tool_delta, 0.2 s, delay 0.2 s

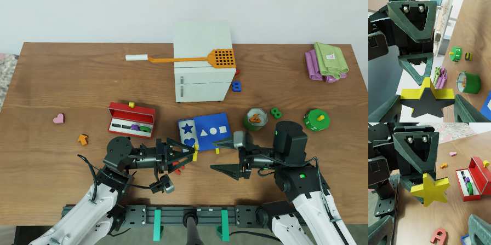R 96 552 106, -97 22 11, 15 20 97, 64. L 22 561 108, 100 4 7, -3 98 -21, 46. Camera 794, 1 94 34, 100 -1 0

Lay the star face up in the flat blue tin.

R497501508500499504501 L499499500500500500494
